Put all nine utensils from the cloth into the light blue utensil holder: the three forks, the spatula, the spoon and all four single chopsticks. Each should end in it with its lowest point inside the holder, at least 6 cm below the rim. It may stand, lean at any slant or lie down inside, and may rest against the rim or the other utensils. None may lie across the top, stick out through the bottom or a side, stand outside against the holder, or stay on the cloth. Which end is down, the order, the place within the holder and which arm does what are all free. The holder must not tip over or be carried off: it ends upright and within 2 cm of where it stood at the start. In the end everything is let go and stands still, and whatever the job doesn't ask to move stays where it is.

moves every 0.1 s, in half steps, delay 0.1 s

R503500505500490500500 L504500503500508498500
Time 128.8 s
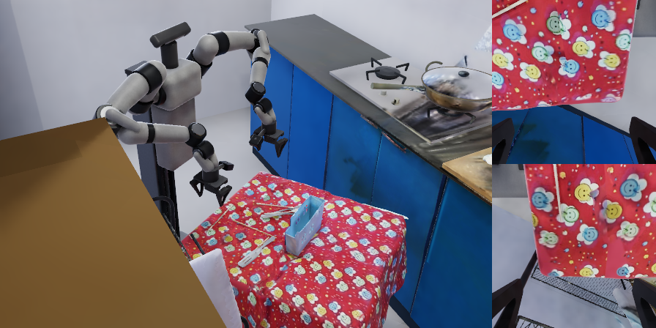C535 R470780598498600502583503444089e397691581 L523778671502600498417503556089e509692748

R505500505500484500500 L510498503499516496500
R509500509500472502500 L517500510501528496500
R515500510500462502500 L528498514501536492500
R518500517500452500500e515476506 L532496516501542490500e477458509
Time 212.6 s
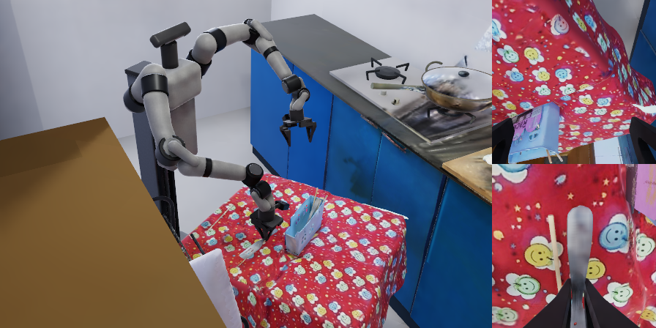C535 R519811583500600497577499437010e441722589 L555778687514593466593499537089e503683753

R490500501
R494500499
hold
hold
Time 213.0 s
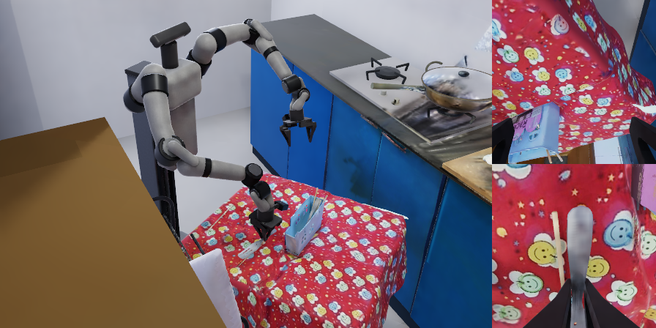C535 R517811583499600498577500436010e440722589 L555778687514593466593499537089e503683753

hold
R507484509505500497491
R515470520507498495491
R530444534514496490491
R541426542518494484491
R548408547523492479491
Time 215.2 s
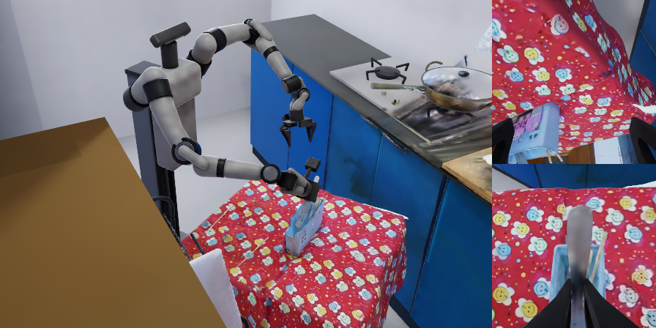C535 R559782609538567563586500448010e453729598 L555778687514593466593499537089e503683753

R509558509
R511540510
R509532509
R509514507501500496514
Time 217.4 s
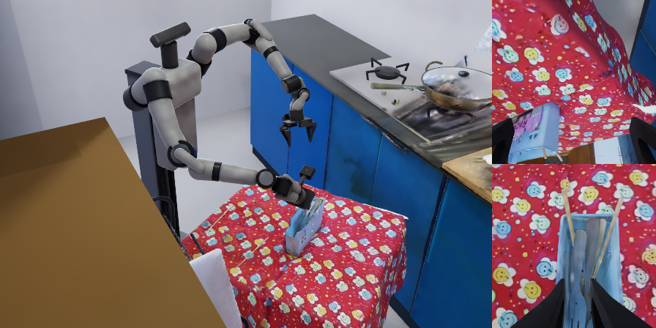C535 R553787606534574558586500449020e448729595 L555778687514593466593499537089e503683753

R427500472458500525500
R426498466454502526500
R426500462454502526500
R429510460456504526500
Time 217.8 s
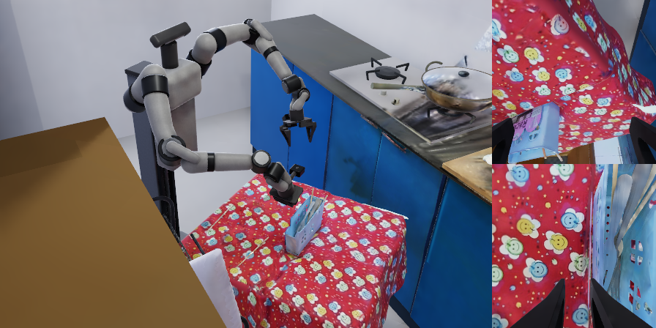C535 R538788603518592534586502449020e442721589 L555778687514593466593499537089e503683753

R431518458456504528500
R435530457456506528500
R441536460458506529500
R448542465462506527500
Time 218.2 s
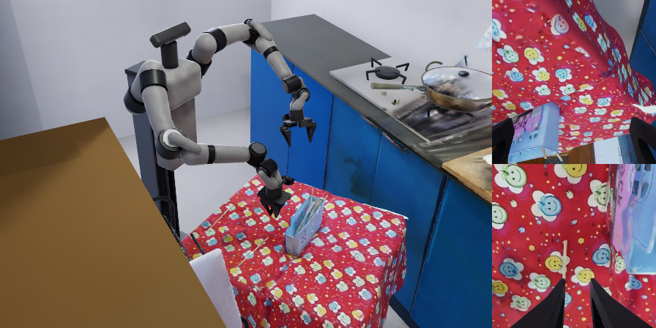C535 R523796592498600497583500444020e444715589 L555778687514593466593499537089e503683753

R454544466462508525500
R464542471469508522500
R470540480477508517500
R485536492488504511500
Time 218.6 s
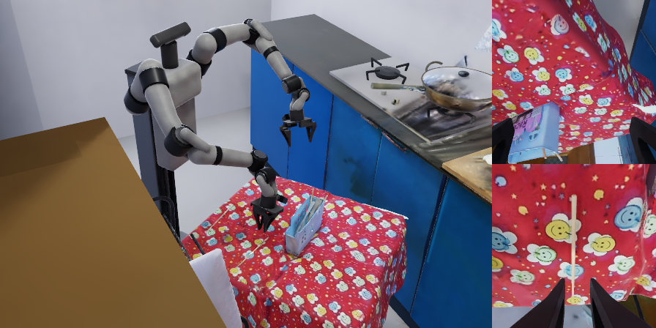C535 R515804585484596476580499441020e449715593 L555778687514593466593499537089e503683753

R490538501497502506500
R491526505
R495510505
hold
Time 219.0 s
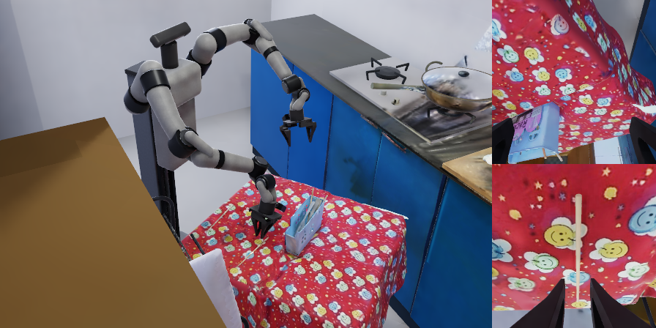C535 R513810585479594473579500439020e451719596 L555778687514593466593499537089e503683753

hold
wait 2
R504516501
R506536501500498500500
R506544503
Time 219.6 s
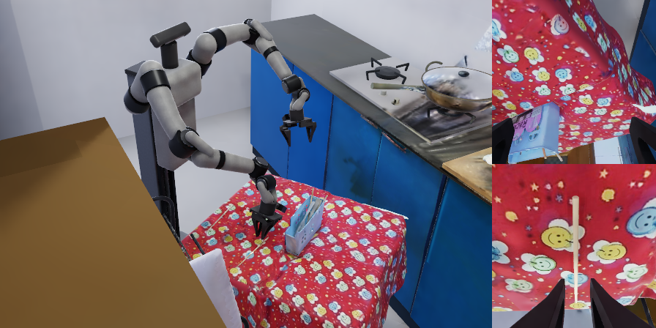C535 R514811584480594472579499439020e452720597 L555778687514593466593499537089e503683753

R499550508
R501534504
R501520504
R502512502
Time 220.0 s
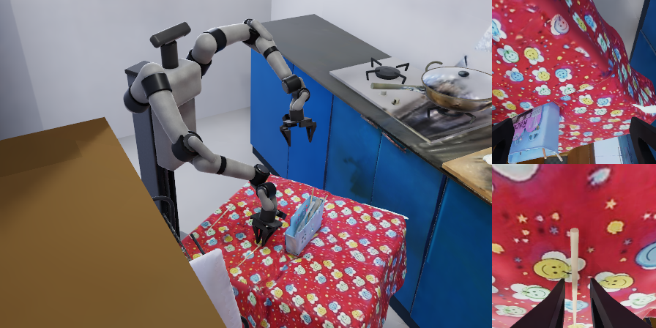C535 R514819585479594473580500440020e453725600 L555778687514593466593499537089e503683753

R502510500
R500508500500500500480
R500504500500500500480
R497504504500500500494
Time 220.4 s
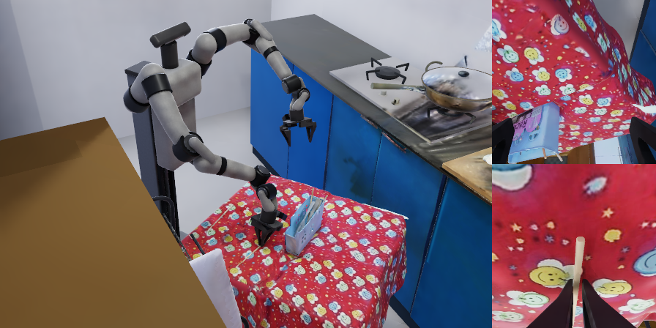C535 R515820585480594472580499440003e454726601 L555778687514593466593499537089e503683753

R497504504
R498504502
R498504502
R497492504
R498480502
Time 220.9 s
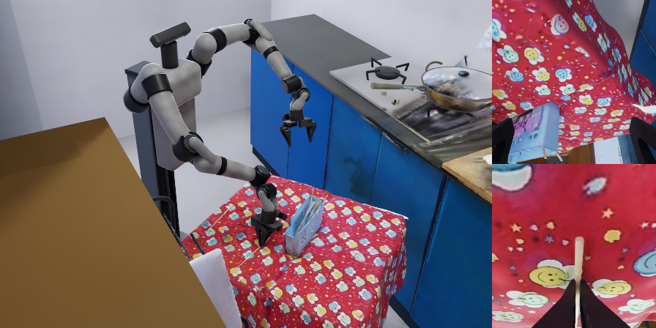C535 R515820585480594472580499440003e454725600 L555778687514593466593499537089e503683753

R498464502
R493454491
R491460489
R491472493
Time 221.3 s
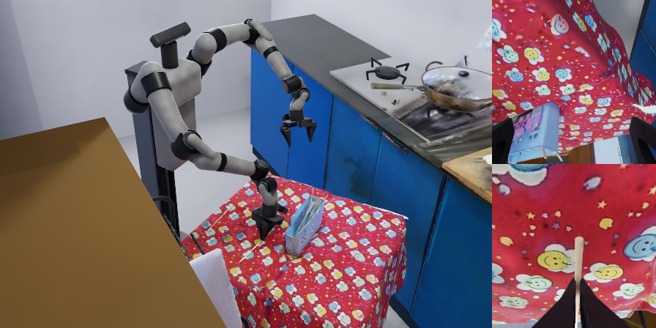C535 R516814586482594472581498441003e453722599 L555778687514593466593499537089e503683753

R488488496
R490496497
R488500496
R488500498
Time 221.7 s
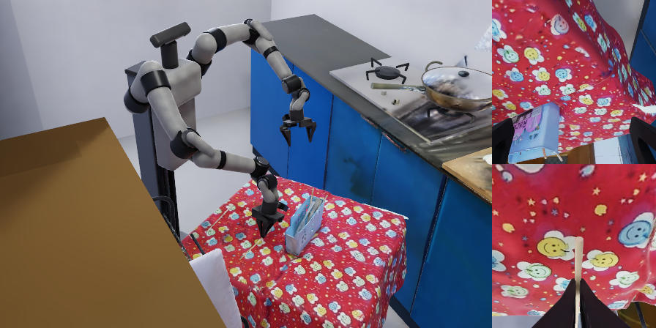C535 R516811586482594472581498441003e452720598 L555778687514593466593499537089e503683753

R490500499
R490500499
R494500497
R496500497
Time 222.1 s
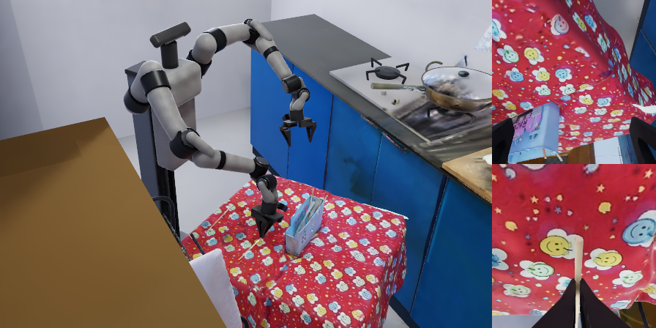C535 R515811586481594472580499441003e452720597 L555778687514593466593499537089e503683753

hold
hold
R507484509504500499498
R516470518509498495498
R532444531516496488498
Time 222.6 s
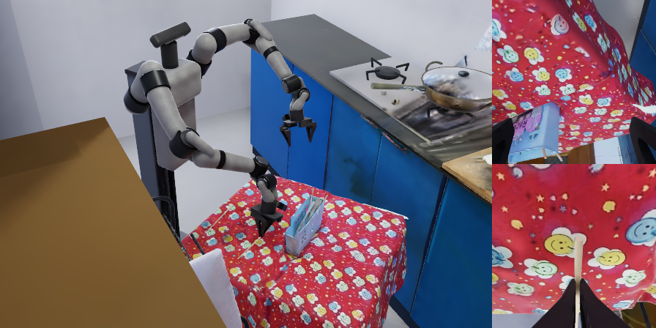C535 R515810587481595474580500441003e452719596 L555778687514593466593499537089e503683753

R539428538520494485498
R547408541524494483498
R550400545527494481498
R556394546529494478498
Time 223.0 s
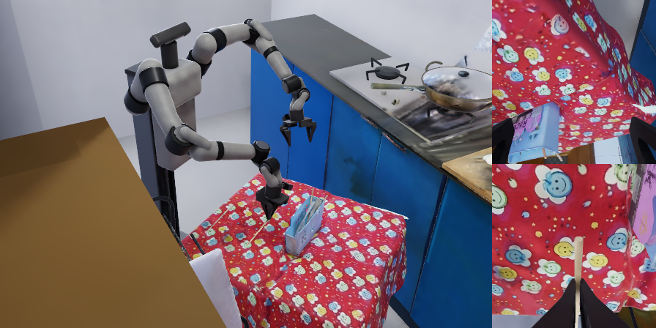C535 R523795596491599490582502443003e449713592 L555778687514593466593499537089e503683753

R556396546529494478498
R564404537531496478498
R576410535535496477498
R590428524538496475498
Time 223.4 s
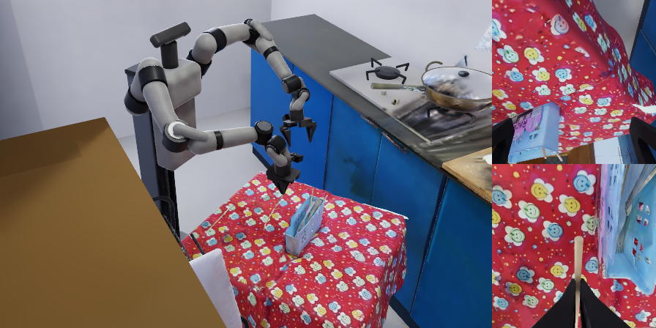C535 R536773604508599512584500446003e447709590 L555778687514593466593499537089e503683753

R596450519538496475498
R582478519535496481498
R572490518530498484498
R550520517519498491498
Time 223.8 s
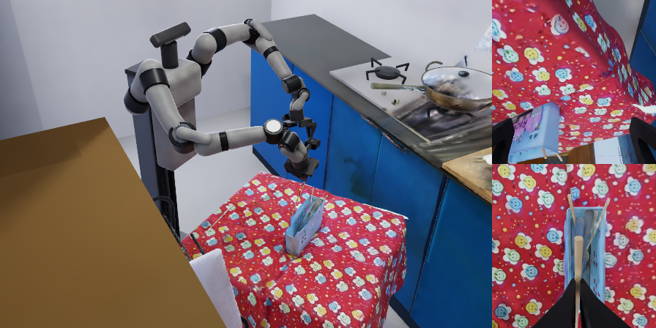C535 R554762605523591535585498447003e452713593 L555778687514593466593499537089e503683753

R530546514513498494498
R515576512506498497498
R510592503
R506598503
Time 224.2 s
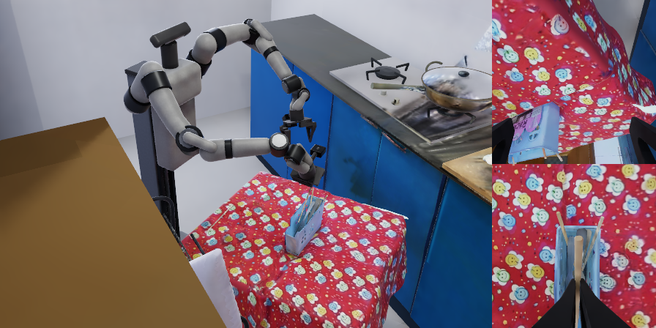C535 R558775607525587542586501448003e457719598 L555778687514593466593499537089e503683753

R507594505
R507576505
R507560507
R509540507
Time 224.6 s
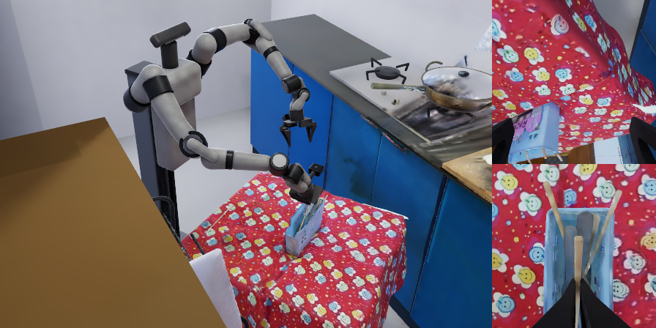C535 R558790607524587543586501448003e458725601 L555778687514593466593499537089e503683753

R509532507
R507518505499502496514
R507506505501502496512
R506500503500500498509
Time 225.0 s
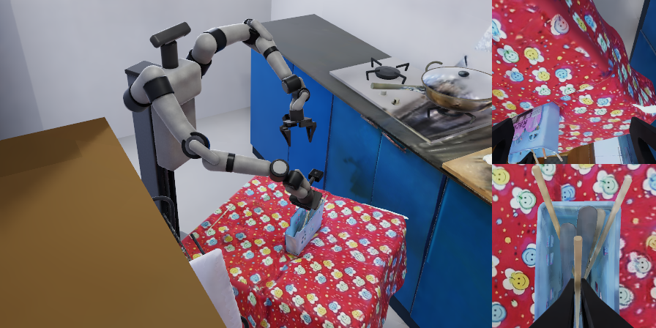C535 R559795607525587542586500448009e460726603 L555778687514593466593499537089e503683753

R506502503
R506502503
R505498505
R504498503
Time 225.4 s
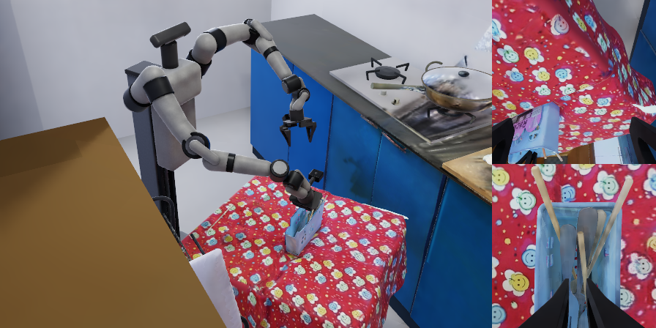C535 R559795607525587543585501448014e460726604 L555778687514593466593499537089e503683753

hold
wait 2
R499482494
R493464489
R475454489498500502500
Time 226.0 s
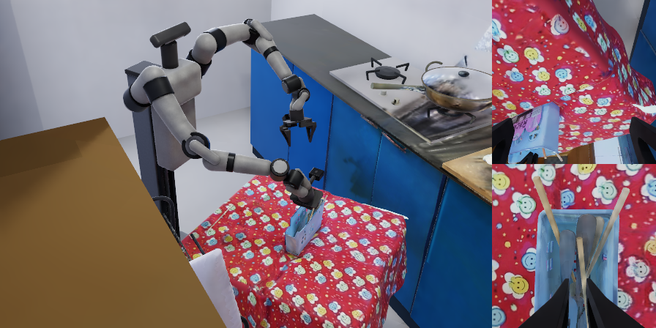C535 R560793608527586543586499448014e459726603 L555778687514593466593499537089e503683753

R456456484493500505500
R429476500489500509507
R411496514486500512507
R393510528482498514500
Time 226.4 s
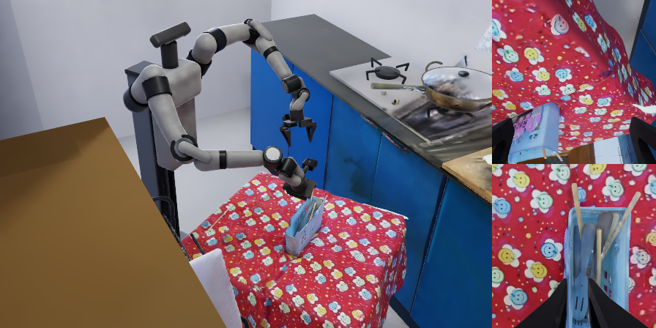C535 R551785610524589538586498449018e450725595 L555778687514593466593499537089e503683753

R383512529478500513500
R379516532478500513500
R381518530480502513500
R385526531480502513500
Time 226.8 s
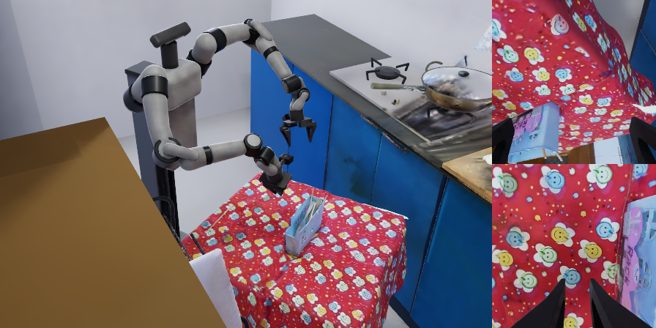C535 R528788619516595526587499450019e438723587 L555778687514593466593499537089e503683753

R389532533480500513500
R390542534482500512500
R395544530483500510500
R397550530483502510500
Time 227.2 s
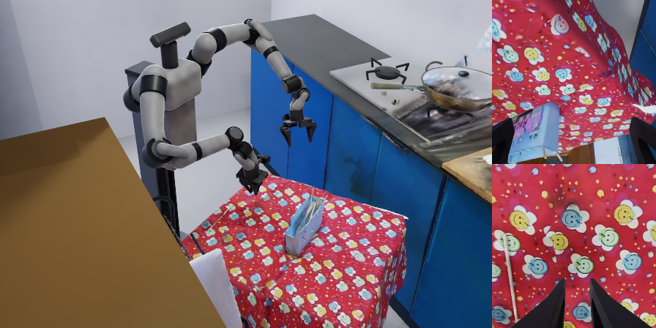C535 R506794627508599512587499451019e431722586 L555778687514593466593499537089e503683753

R392554538484502512500
R413550533488502511500
R432546527491500507500
R464540513
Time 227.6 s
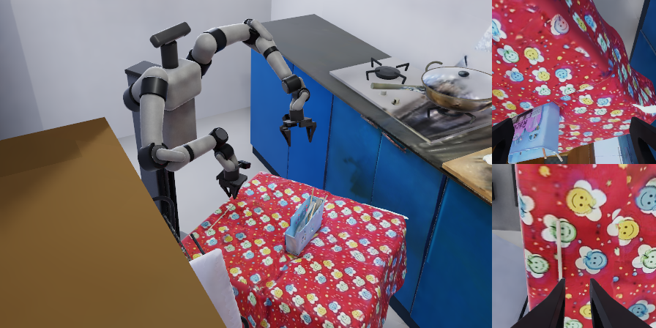C535 R487805633502600502587499450019e428727587 L555778687514593466593499537089e503683753

R481538509
R494522501
R496510501e506498501
Re508494499
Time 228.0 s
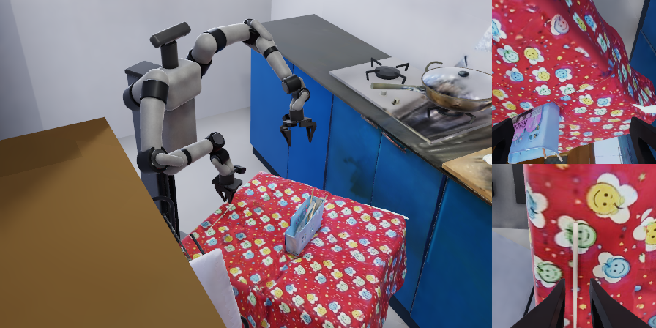C535 R483810634501600500587499450019e426731588 L555778687514593466593499537089e503683753

hold
hold
hold
hold
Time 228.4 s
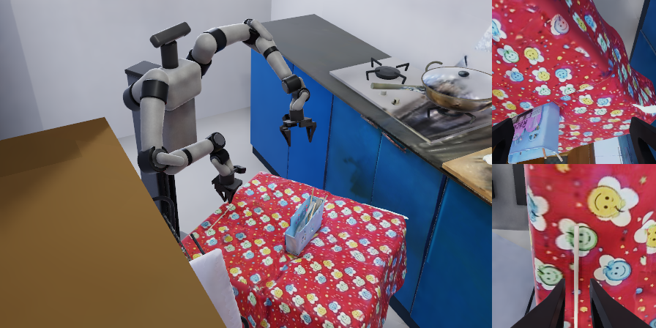C535 R483811635501600501587499450019e427731588 L555778687514593466593499537089e503683753

hold
R498518500
R496538499
R496546497
R497546504
R502532502
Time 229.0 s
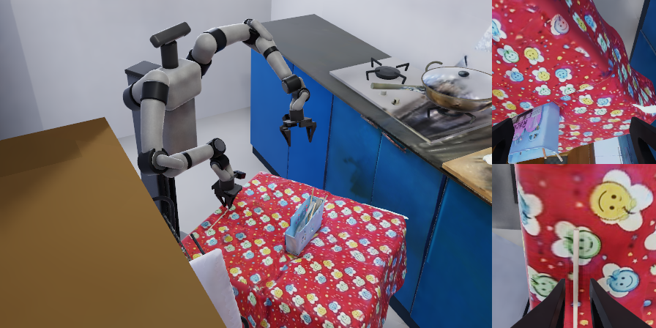C535 R483817634500600500587500451019e426733589 L555778687514593466593499537089e503683753

R501520504
R504512501
R504510501
R504508501500502500481
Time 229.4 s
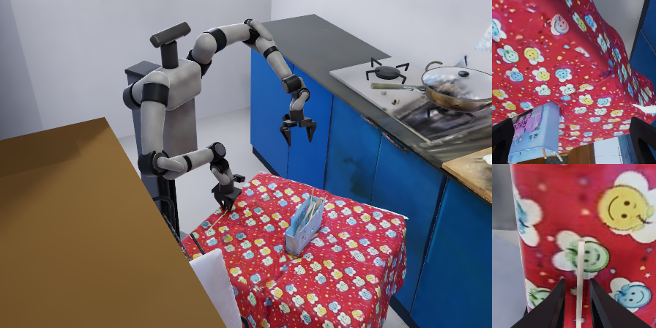C535 R482821634500600500587500451019e426735590 L555778687514593466593499537089e503683753

R504508501500502500481
R498508502500500500494
R495508503
R495508503
